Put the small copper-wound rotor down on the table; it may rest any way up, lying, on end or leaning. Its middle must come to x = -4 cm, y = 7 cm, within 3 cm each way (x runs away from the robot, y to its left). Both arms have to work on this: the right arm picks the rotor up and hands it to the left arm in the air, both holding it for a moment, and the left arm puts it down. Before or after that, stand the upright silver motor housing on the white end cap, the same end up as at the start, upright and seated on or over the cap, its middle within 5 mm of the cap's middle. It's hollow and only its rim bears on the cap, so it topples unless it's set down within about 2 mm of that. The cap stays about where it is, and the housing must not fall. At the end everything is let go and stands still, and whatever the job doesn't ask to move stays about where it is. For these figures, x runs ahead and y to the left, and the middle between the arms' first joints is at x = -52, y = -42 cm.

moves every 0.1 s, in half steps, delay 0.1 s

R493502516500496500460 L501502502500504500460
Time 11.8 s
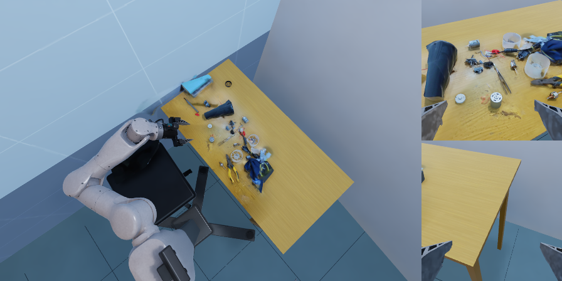C574 R596737165543558569585499448078e502703082 L478740326578560519525499403079e373712261

R484504531498490501460 L503502503501508502460
R465508565497480500460 L501506507501512504470
R454512589496474501470 L503508510501518504489
R442518612493468501483 L503510516501524504500
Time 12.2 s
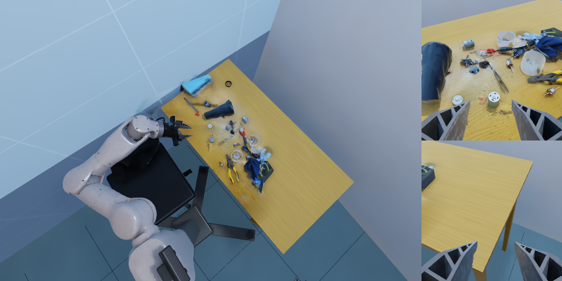C574 R592737174537559572589498455027e506702082 L479740326579560513517499401037e374710264

R435518626493464501494 L504512517499528506500
R427520632494460502500 L504516520501530507500
R429518631494460502500 L505518522502534509500e538480556
R430518632494460499500 L505518522502534509500e545478559
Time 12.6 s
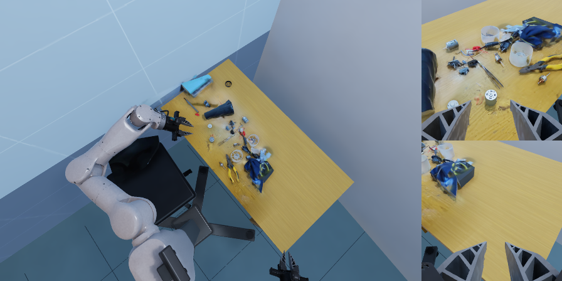C574 R579741201516563576598497481016e524698089 L479744330576564493491500400035e380704276

R428518634494460499500 L509510524502534506500
R427520629493460501500 L508514522502534506500
R427522629493460501500 L505518522501534507500
R426526628493462501500 L505518519499532508500
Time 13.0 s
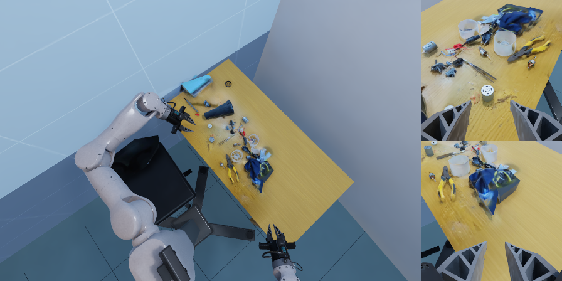C574 R566744227496565576600496508016e545693105 L481745333570567475465501406035e391698287

R423530627492462499500 L505516519502530509500
R421536624493462501500 L503514516502524506500
R418540621493464501500 L503512513501520507500
R416550615493466501500 L502512509499514506500
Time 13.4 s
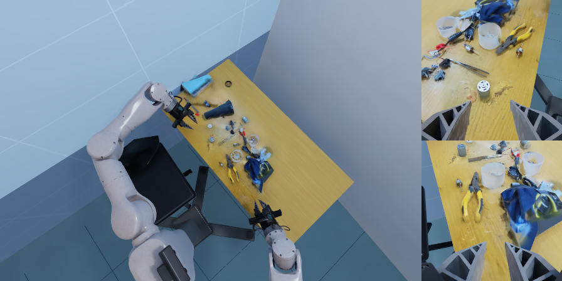C574 R552751252479569569595497532016e559691131 L482748336561570463448500415035e402692294

R414556612496468501500 L504508507500510503500
R413572602496472501500 L498506504
R410582592496476501500 L500504503
R417580576494480502500
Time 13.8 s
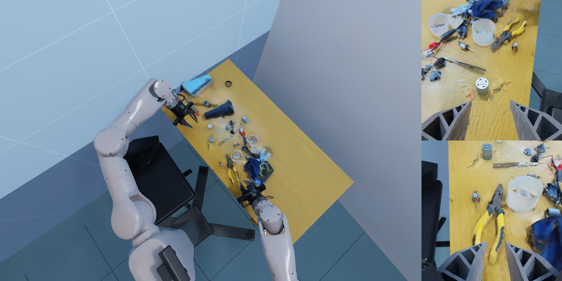C574 R537763273466570562587498549016e563694157 L482748337559571460444500417035e407691297

R427574565494482502500
R446554547497488500500
R460538530497492500500
R480518514
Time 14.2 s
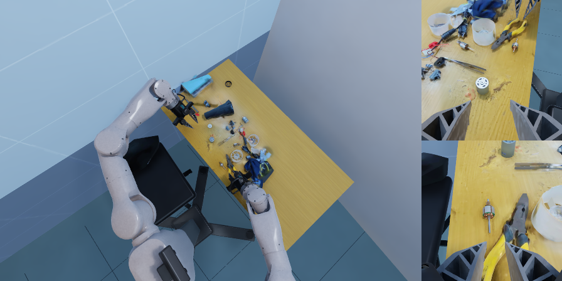C574 R526774283461572558583500557016e561700173 L482748337559571460444500417035e407690297

R491508505 Le499490498
R497504500 Le499490498
R496504498
R496504498
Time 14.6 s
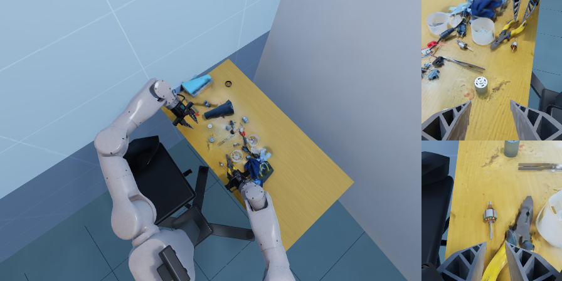C574 R525775284461572557582500557016e560701175 L482748337558571460444500417035e407690297

R497504500
hold
hold
hold
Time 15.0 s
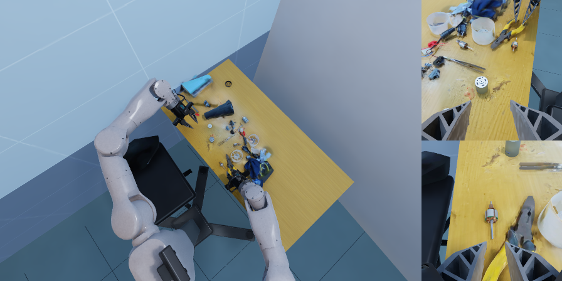C574 R525775284460572557582500557016e560701175 L482749337558571460444499417035e407690297

hold
R494508505
R489518512500502500500
R481528518500504500500
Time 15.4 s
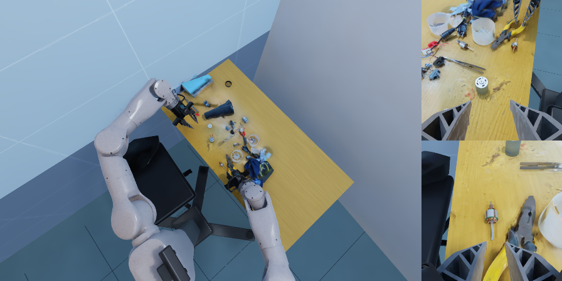C574 R525776285461572557582500557016e559702176 L482749337558571460444500417035e407690297

R477534522500504500500
R477530519
R483522514500502503500
R489518512
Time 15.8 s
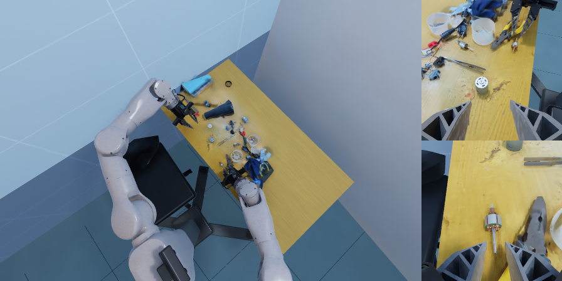C574 R521782289462572558584500555016e557706180 L482749337558571460444500417035e407690297

R492516512
R495510507500500500485
R498504501500500500485
hold
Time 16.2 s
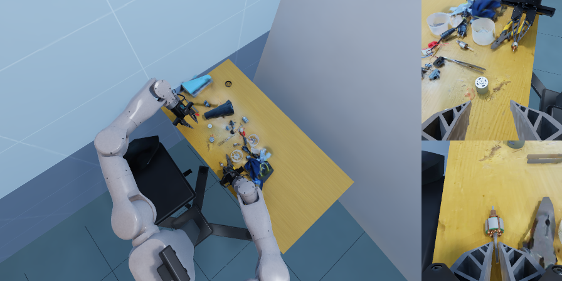C574 R519785290462572558584500555002e556708182 L482749337558571460444500417035e407690297

hold
hold
hold
R500488500
R499476498
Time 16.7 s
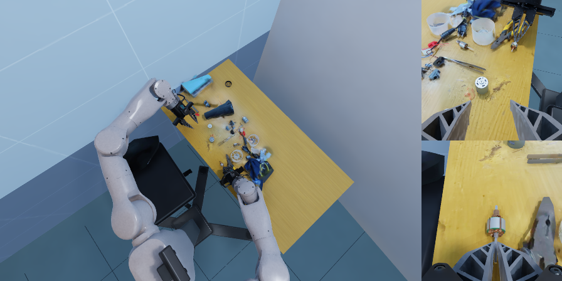C574 R519785290462572558584500555001e556707182 L482749337558571460444500417035e408690297

R498458507 L510506490500504500500
R497448515 L519510479499510498500
R479436541 L535524458497524497500
R461428566 L548536445497532500500
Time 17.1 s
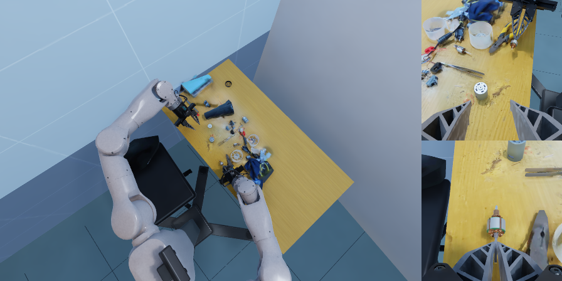C574 R518776293462572558584501554001e555704185 L487750333557569455437501422035e411689298

R443432585 L553540438496534501500
R435446592502496499500 L553538438496534498500
R443464570 L539532456497526500500e563486511
R460472549 L527522470498516501500e552482507
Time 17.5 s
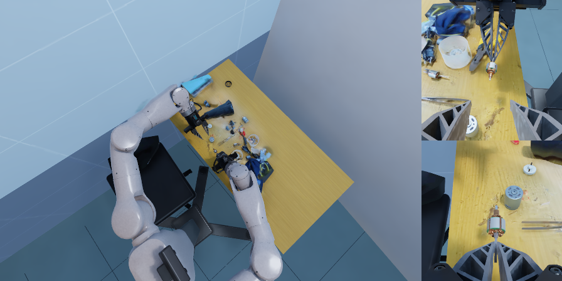C574 R507766308462572557583500555001e549702196 L497757322547566441421501439035e422688301

R482484522 L507512489501508504500
R492490509 L500502497
R498494504
R500494503
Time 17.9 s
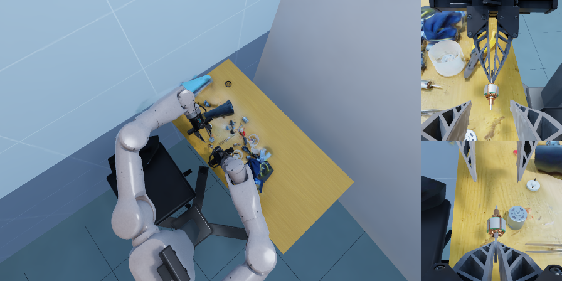C574 R505765311462572557583500556001e545701200 L499758321544567440419500441035e427687302

R498494501
R498494501
R498496501
hold
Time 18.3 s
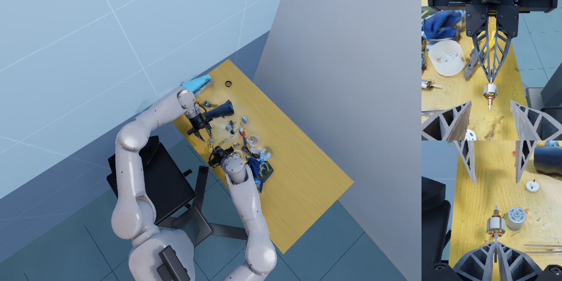C574 R505765311462572558583500555001e545701200 L498758321544567440419500441035e427687302

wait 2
L508512491500502500500
L516522482500506500500
L518526475500508500500
L518526475500506500500
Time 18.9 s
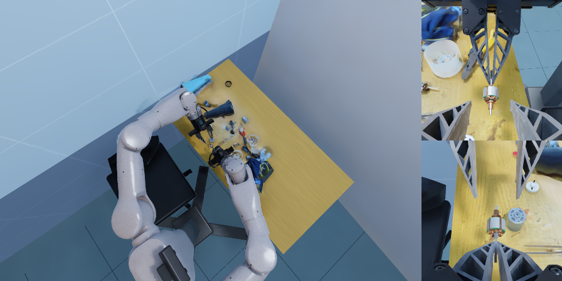C574 R505764311462572558583500555001e545701200 L501761318542567439417501444035e429687302

L513522479e524488501
L510520481e523484499
L504510492500502503465
L500500497500502500465
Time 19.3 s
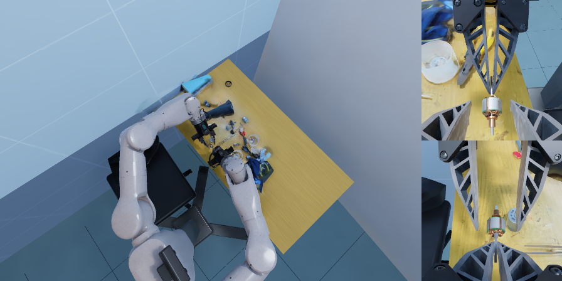C574 R505764311462572558583500555001e545701200 L503765314541567438416500445020e432686302

L498500501500500500480
L500500500500500500485
L500500503500500500485
L500500503500500500485
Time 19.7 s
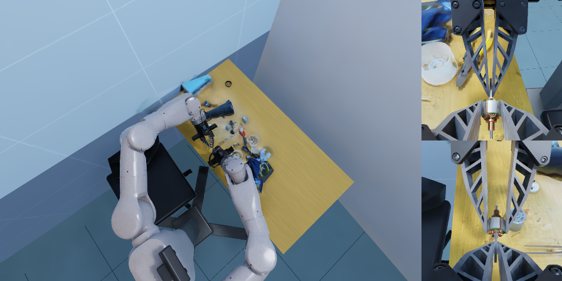C574 R505764311462572558583500555001e545701200 L503765314541567438416500446016e433686302

hold
hold
R500500500500500500524
R500500500500500500524
R508486488502500499516 L491498515500496500490
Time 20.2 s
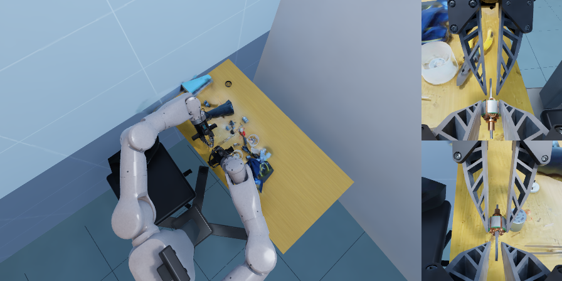C574 R505764311462572558583500556022e546700198 L503765315541567438416500445016e433686302

R516474479 L482498528
R544458453504508502500 L472500548500476500490e480494498
R564450430505516503500 L470506561500456500490e455490496
R575452415505522503500 L459510567500448500490
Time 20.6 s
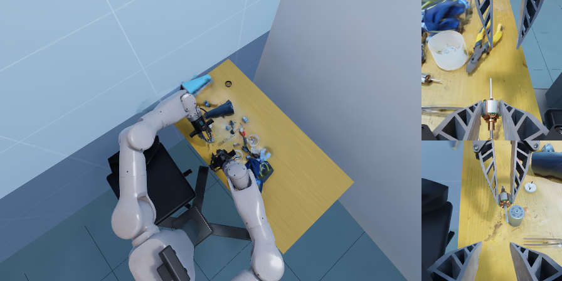C574 R508758304462571560584500554024e551698192 L500765322548567444424500435016e430686302

R575454415508522504500 L462508564500444500490
R558466435505516503500 L463508562500442500490
R546478455504512502500 L467506561499444498490
R523488478503506500500 L469506559497444497490
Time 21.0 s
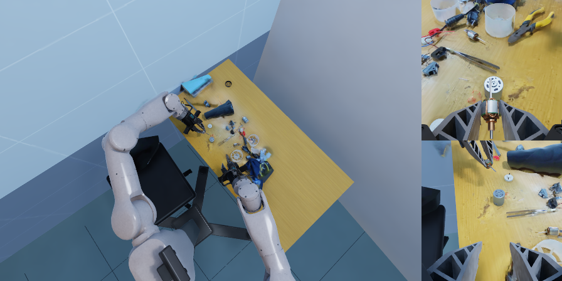C574 R521750289469567567591500542024e561697173 L491768339568568472462500407016e413687298

R512496493 L470508561499444496490
R504500499 L473512556499450496490
L478516552500454497490
R504500499 L487534544499466498490
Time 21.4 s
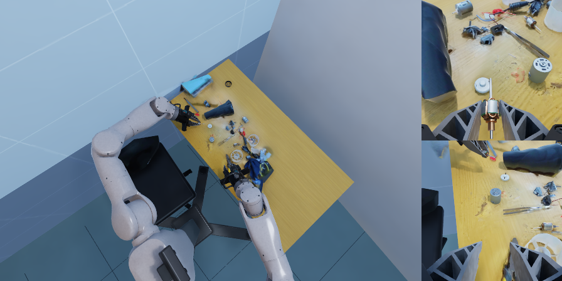C574 R522749288469567568591500541024e562697170 L485771351574568498496501400016e403691295

L496550537497478497490
L493560524499490506490
L494556508499498506490
L500542503
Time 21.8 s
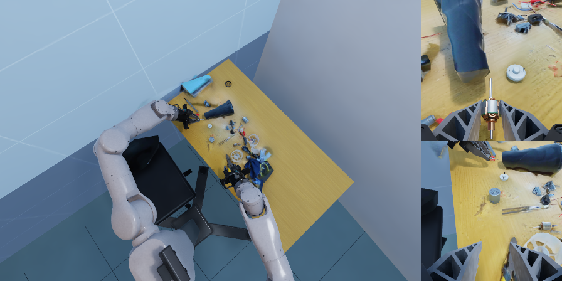C574 R522749288470567568591500541024e562697169 L485780358575566509511500401016e408690297

L497536500
L499520498498502501515
L500506500498500501515
L503498500500500500511
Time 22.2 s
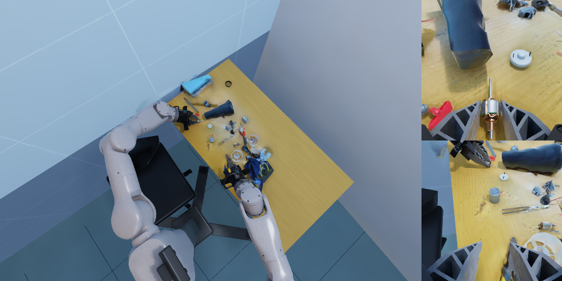C574 R522749288470567568591500541024e562697169 L484785358574567508511500401028e412691299

L503498497
L503498497
L503498497
hold
hold
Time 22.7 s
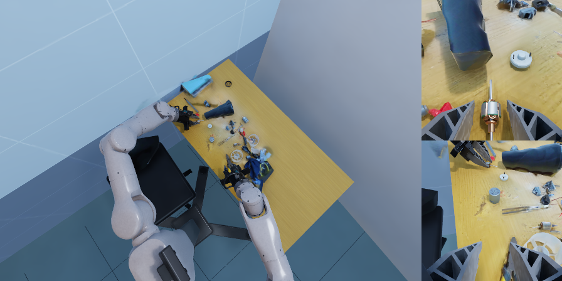C574 R522749288470567568591500541024e562697169 L484785358574567508511500401029e411691298

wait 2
L497482500500500503500
L494462499
L504436486499496508513
L510422468498492517513
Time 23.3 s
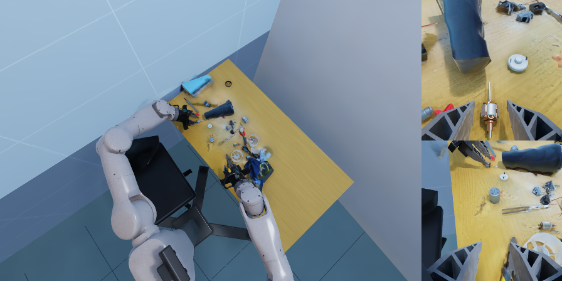C574 R522749288470567568591500541024e562697169 L481780357568573508512500401035e405692296

L550428428497490518507
L577450398495488522500
L581470384495494519500
L568486390498498517500
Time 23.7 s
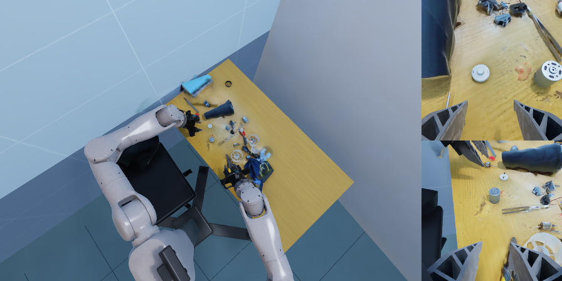C574 R522749288470567568591500541024e562697169 L492771339553584511521500402042e396696291

L542502419499500511500
L523510443499504506500
L508512472
L501506489
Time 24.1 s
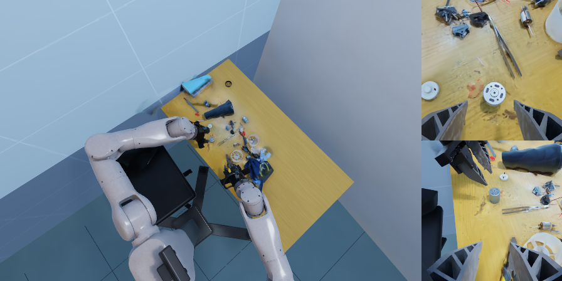C574 R522749288470567568591500541024e562697169 L499771328549586511521500402042e398691292

L497504500
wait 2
L506518501
L514534504
L509546505
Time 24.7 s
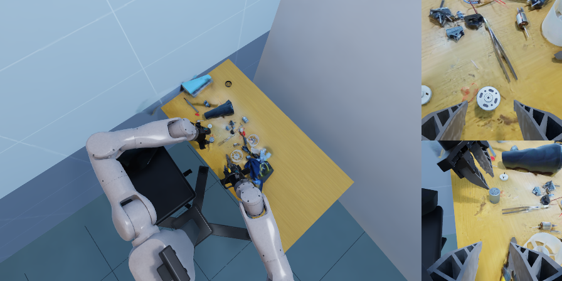C574 R522749288470567568591500541024e562697169 L501774327550586511521500402042e402688294

L509546505
L511538504
L511532504
L505518503500500503460
